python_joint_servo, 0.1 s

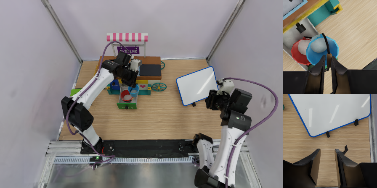R joints -26 40 55 -52 -21 -16, 207 -351 234, 82 -1 -57, -1 -100 1, 31. L joints -28 101 99 -57 15 1, 337 70 203, 30 -47 -83, -59 -78 22, 9. Camera -116 13 863, 51 2 -86, -1 -100 -2
right.servo_j([-0.452, 0.702, 0.954, -0.913, -0.359, -0.272])
right.gripper.move(0.031)
left.servo_j([-0.497, 1.766, 1.726, -1.000, 0.262, 0.011])
left.gripper.move(0.009)

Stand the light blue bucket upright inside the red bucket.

left.servo_j([-0.430, 1.708, 1.669, -1.009, 0.293, 0.051])
left.gripper.move(0.000)
